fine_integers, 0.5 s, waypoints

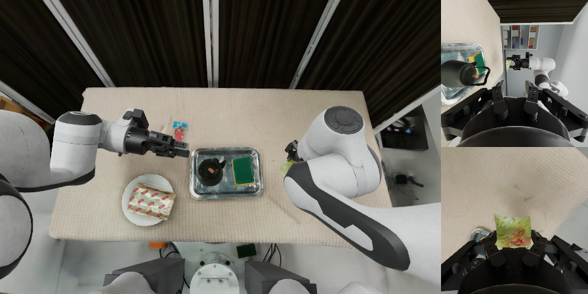R 391 -266 149, -2 -5 -100, -83 -56 4, 77. L 413 88 230, -13 -99 -9, 0 -9 100, 50. Camera 172 -27 876, 37 1 -93, 4 -100 0
39068,-26562,14919,27265,-14545,159,7704,41311,8821,23047,16557,-958,-1090,5010

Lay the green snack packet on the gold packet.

41190,-10671,21628,22953,-21323,32,7700,43125,6158,23434,15683,-859,-928,5004
